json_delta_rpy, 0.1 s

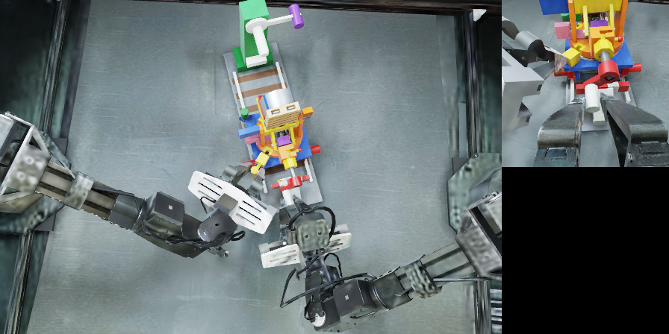R -27 -59 87, 88 26 -39, 28 -96 -2, 14. L 29 6 86, 65 -35 -68, -47 -88 1, 13. Camera -184 7 948, 25 1 -97, 5 -100 1

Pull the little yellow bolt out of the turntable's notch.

{"right": {"position": {"x": 0.0, "y": 0.3, "z": -1.0}, "grip": 0.14}, "left": {"grip": 0.16}}
